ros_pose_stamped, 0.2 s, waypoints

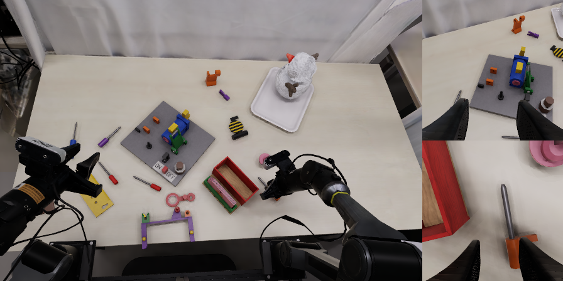R 199 -284 71, 12 15 -98, 47 -88 -8, 32. L 206 208 309, 78 -32 -54, -40 -91 -3, 40. Camera -3 0 859, 41 -11 -91, -2 -99 11
right_pose: {position: {x: 0.1991, y: -0.2843, z: 0.0714}, orientation: {x: -0.967, y: -0.238, z: -0.074, w: 0.059}}
right_gripper: {position: 0.0323}
left_pose: {position: {x: 0.2057, y: 0.2084, z: 0.3094}, orientation: {x: 0.857, y: -0.189, z: 0.471, w: 0.085}}
left_gripper: {position: 0.0403}

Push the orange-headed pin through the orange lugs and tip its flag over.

right_pose: {position: {x: 0.2031, y: -0.2898, z: 0.0640}, orientation: {x: -0.954, y: -0.285, z: -0.081, w: 0.041}}
right_gripper: {position: 0.0312}
left_gripper: {position: 0.0404}
